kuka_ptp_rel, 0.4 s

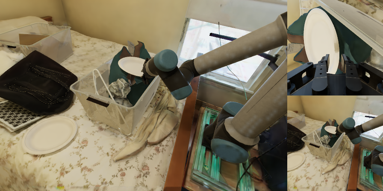R joints -186 -93 137 -175 -119 132, 474 -36 313, 52 -54 -66, -29 62 -73, 26. Camera 217 562 715, 29 -70 -65, -90 -44 8

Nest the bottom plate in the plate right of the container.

PTP_REL {A1 -0.67, A2 3.73, A3 0.22, A4 -5.85, A5 -0.35, A6 -1.62}
GRIP(26.1)
